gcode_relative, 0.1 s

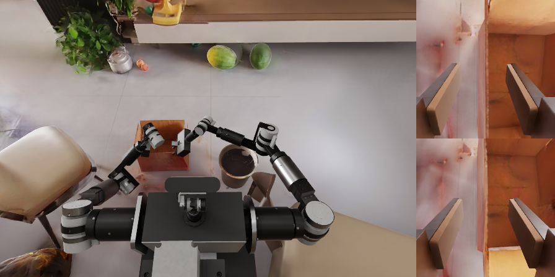R 505 158 285, 6 56 -82, 100 2 9, 35. L 496 333 284, 7 28 -96, 100 4 8, 35. Camera -200 -38 1491, 55 -1 -84, -1 -100 1

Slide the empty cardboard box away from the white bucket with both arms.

T1 G91 G1 X0.0 Y0.0 Z0.0 A0.0 B0.0 C0.0 S35.6
T2 G91 G1 X-0.4 Y-1.2 Z-0.4 A0.0 B0.2 C0.1 S35.6
